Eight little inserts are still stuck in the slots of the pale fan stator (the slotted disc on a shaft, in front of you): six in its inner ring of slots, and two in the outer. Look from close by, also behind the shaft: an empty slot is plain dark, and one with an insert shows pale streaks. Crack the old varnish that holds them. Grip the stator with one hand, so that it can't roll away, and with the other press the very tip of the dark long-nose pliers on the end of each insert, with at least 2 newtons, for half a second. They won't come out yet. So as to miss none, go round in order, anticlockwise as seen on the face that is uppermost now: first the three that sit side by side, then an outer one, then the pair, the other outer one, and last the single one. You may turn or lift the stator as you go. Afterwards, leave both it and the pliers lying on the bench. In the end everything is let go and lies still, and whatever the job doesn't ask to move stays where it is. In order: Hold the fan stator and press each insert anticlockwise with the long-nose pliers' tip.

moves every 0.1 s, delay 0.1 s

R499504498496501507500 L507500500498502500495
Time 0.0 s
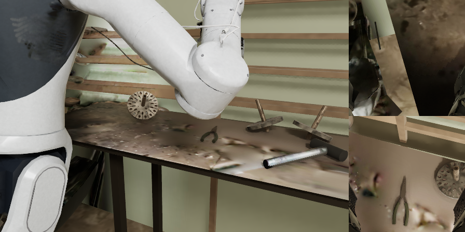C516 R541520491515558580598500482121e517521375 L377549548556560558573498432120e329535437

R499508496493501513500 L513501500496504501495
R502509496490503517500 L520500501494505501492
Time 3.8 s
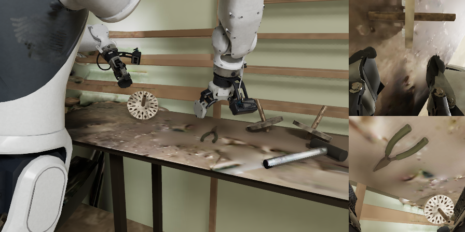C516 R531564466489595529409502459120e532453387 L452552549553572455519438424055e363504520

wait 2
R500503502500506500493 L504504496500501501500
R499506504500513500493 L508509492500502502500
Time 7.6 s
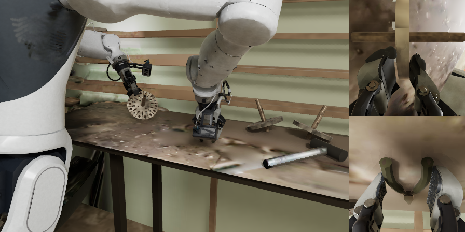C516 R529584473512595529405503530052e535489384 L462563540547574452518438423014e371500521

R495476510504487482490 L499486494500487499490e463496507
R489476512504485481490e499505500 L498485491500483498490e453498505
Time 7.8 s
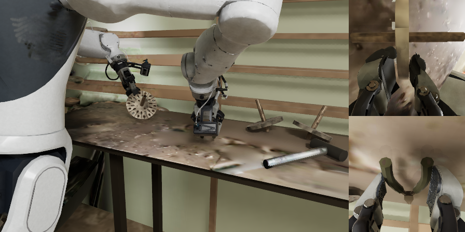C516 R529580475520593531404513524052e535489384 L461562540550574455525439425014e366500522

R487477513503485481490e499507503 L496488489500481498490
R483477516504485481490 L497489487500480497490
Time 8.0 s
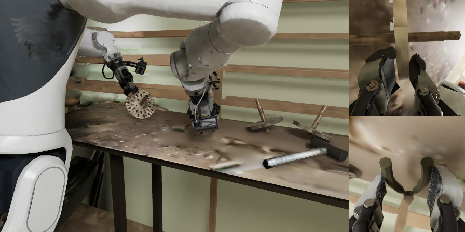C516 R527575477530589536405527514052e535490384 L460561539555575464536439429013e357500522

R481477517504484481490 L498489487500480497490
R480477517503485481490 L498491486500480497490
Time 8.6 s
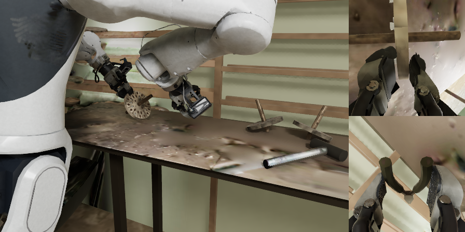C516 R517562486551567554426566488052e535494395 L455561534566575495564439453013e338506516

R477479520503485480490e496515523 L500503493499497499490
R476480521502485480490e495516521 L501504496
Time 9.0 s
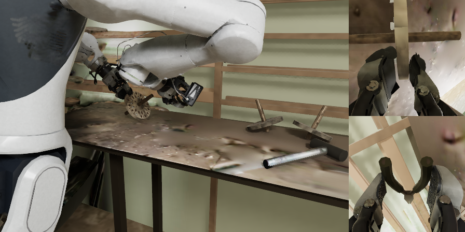C516 R507553494556548567454586477052e534500404 L455562533568573500566438458013e336509514

R478484518502486480490 L499506497
R479486516502487480490e489525500 L499505497
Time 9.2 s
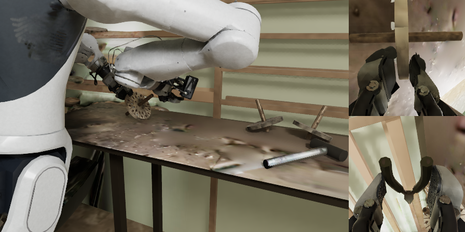C516 R503550498555539574470592474052e532504407 L455562533568573499566438458013e336509514

R479488515501487481490 L499504498
R479488515501486481490 L500503498
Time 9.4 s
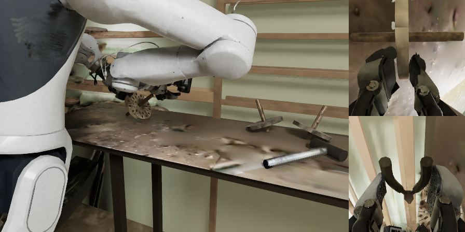C516 R498547501552530580487595473052e530508407 L455563532568573499566438458013e336509514

R480488516502485480490 L500503498
R482490515502486479490e496509496 L500503498
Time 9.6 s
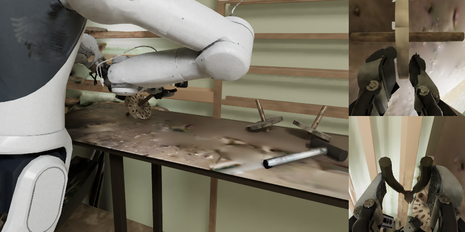C516 R494545503547522585504596473052e530509408 L455563533568573499566438458013e336509514

R483491514501486479490e496510493 L500502498
R484495511500487481490 L500502498
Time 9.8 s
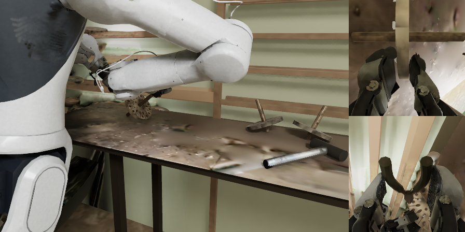C516 R490543506540514591523594475051e529510408 L455563532568573499566438458013e336510514

R486495511501487480490 L500502498
R487497511501486479490 L499501498
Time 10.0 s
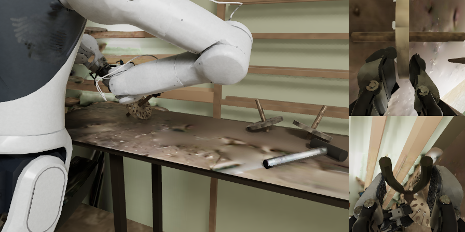C516 R485543509530507595542588480051e529510408 L455563532568573499566438458013e336510514

R489499510500485479490e503494494 L499501499
R492501509500491487490e500501496 L499501499
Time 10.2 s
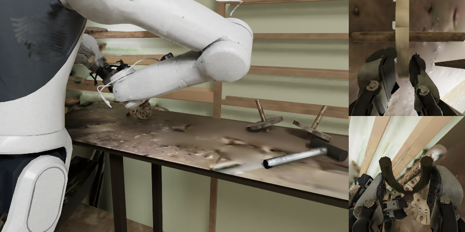C516 R483543510522504597554583484051e530509408 L455563532568573499566438458013e336510514

R495503507501498496490 L499501499
R494500505
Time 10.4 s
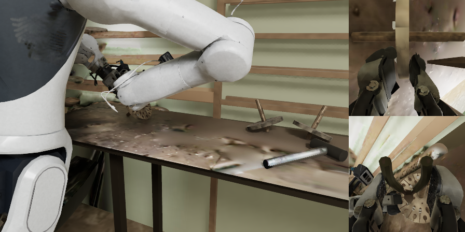C516 R482544512518503598561578486051e530510407 L455563532568573499566438458013e336510514

R498498502
R500497501
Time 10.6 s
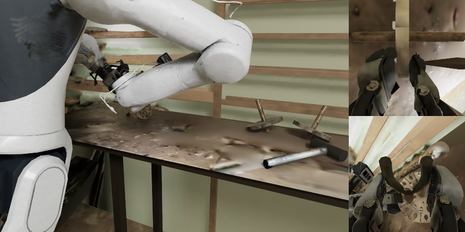C516 R481544512518503598561578487051e529510408 L455563532568573499566438458013e336510514

R500497501
R500497501
R500496501
R500497501
R500497501
R500498501
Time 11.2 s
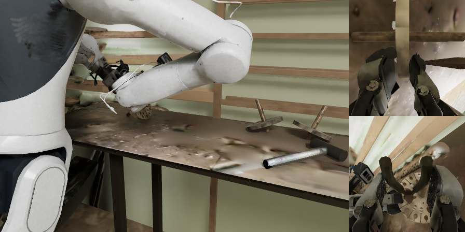C516 R481544512518502598561578487051e529510408 L455563532568573499566438458013e336510514

hold
hold
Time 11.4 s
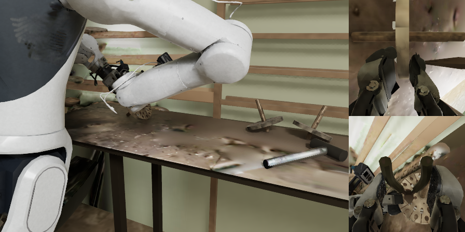C516 R481544512518502598561578487051e529511408 L455563532568573499566438458013e336510514

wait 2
R497504506
R495509512
R495509510
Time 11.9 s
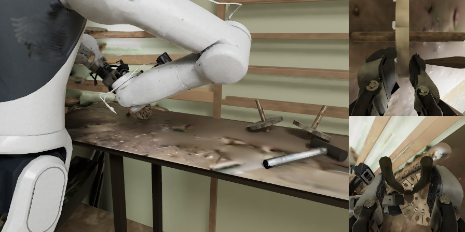C516 R480544514518501598561578488051e528511409 L455563532568573499566438458013e336510514

R496507505
R495507500
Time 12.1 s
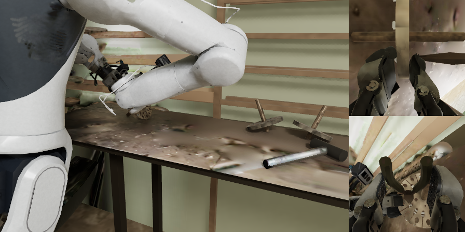C516 R479546516517501598561578488051e527513411 L455563532568573499566438458013e336510514

R493507497
R495506497
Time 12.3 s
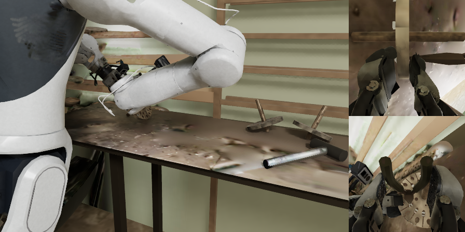C516 R478546516518501598561578488051e527513412 L455563532568573499566438458013e336510514

R496505498
R496505499
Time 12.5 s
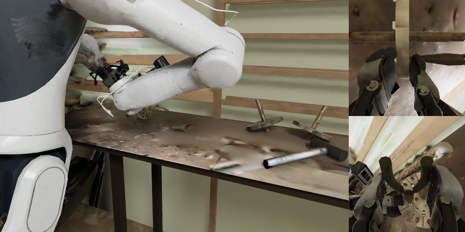C516 R478546516519500598561578488051e526514412 L455563532568573499566438458013e336510514

R497505499
R497505498e498504496
R496505498e498504496
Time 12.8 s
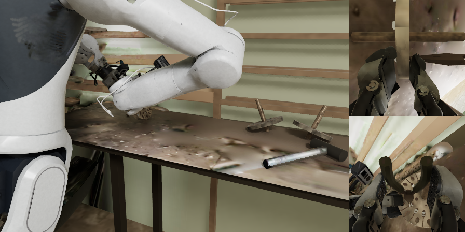C516 R478546516519500598561578488051e526514412 L455563532568573499566438458013e336510514

R497506499
R497505499
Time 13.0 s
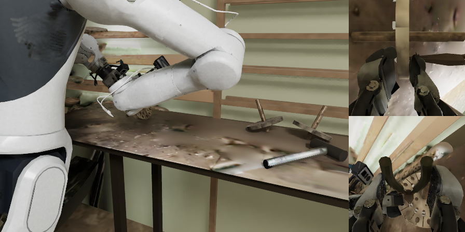C516 R478546516519500598561578488051e526515411 L455563532568573499566438458013e336510514

R497505499
R497505499
R497505499
R497505499
R497505499
R500503498
R504500498
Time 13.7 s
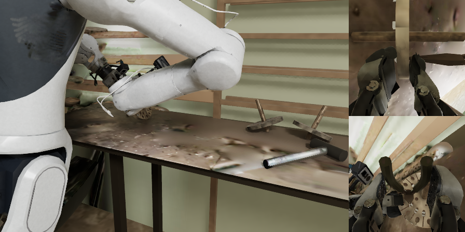C516 R478546516519500598561578488051e526515411 L455563532568573499566438458013e336510514

R506501494
R509501491
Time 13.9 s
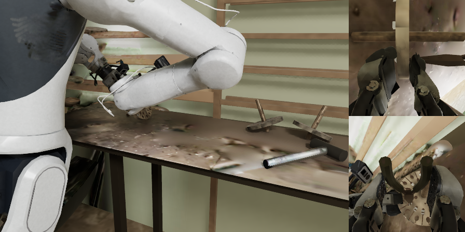C516 R478547515517502598561578488051e527514410 L455563532568573499566438458013e336510514

R506505492
R503509493
